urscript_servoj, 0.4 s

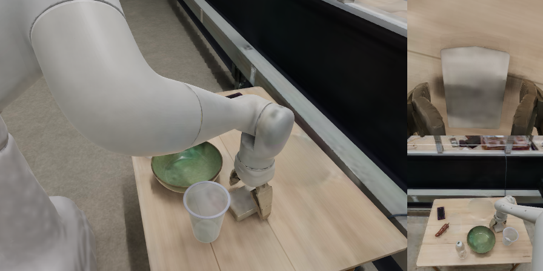R joints -13 55 40 73 -37 60 16, 603 -198 14, 0 1 -100, 23 -97 -1, 114. Camera 334 -622 621, 25 74 -62, 95 -32 0
servoj([-0.2253, 0.9682, 0.6954, 1.2733, -0.6431, 1.0444, 0.2868])
rq_move(86)

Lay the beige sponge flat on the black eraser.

servoj([-0.2239, 0.9741, 0.6938, 1.2718, -0.6446, 1.0427, 0.2870])
rq_move(90)
